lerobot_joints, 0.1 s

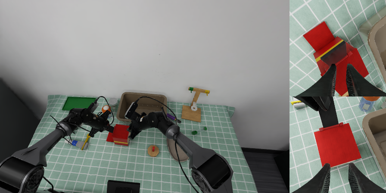R joints 39 103 -81 26 42 -47, 325 41 174, 22 55 -80, 94 -35 2, 25. L joints -14 88 -63 -17 47 -60, 335 167 150, 31 -25 -92, 76 -51 40, 13. Camera -58 -51 872, 65 4 -76, 7 -100 1
{"right_j1.pos": 38.8, "right_j2.pos": 102.5, "right_j3.pos": -81.1, "right_j4.pos": 26.3, "right_j5.pos": 42.3, "right_j6.pos": -46.9, "right_grip.pos": 25, "left_j1.pos": -13.8, "left_j2.pos": 87.9, "left_j3.pos": -62.8, "left_j4.pos": -16.8, "left_j5.pos": 47.0, "left_j6.pos": -60.2, "left_grip.pos": 13}

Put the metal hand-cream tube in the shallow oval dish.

{"right_j1.pos": 38.2, "right_j2.pos": 102.7, "right_j3.pos": -81.5, "right_j4.pos": 27.3, "right_j5.pos": 42.5, "right_j6.pos": -44.6, "right_grip.pos": 25, "left_j1.pos": -5.3, "left_j2.pos": 85.9, "left_j3.pos": -63.7, "left_j4.pos": -15.6, "left_j5.pos": 54.6, "left_j6.pos": -59.5, "left_grip.pos": 35}
